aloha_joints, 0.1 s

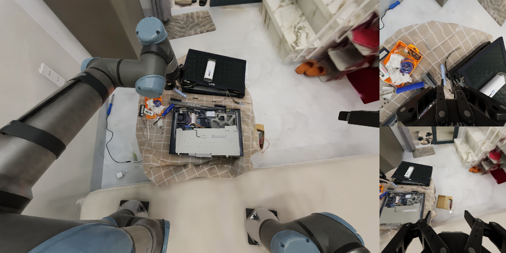R joints -72 -54 -111 -78 81 15, 374 -370 325, 48 -1 -88, 0 -100 1, 88. L joints -92 -106 -97 -56 84 -53, 620 118 83, 18 -11 -98, 74 -64 21, 22. Camera 228 23 628, 32 4 -95, 5 -100 -3
[-1.611, -1.855, -1.689, -0.983, 1.469, -0.925, 0.25, -1.263, -0.936, -1.932, -1.366, 1.418, 0.265, 1.00]

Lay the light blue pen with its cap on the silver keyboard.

[-1.589, -1.859, -1.775, -0.891, 1.449, -1.015, 0.26, -1.263, -0.936, -1.932, -1.366, 1.418, 0.265, 1.00]
